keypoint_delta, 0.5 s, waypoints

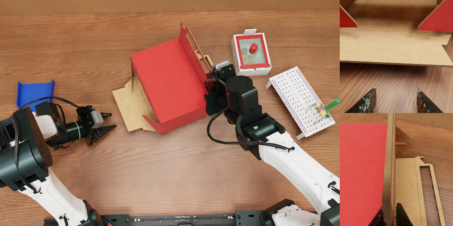R 109 736 345, -36 55 75, 91 5 40, 2. L -192 882 284, 83 38 39, 42 3 -91, 39. Camera 910, 0 94 33, 100 0 0

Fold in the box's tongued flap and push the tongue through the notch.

R499501500503502500494502496 L527512509504499495499505502
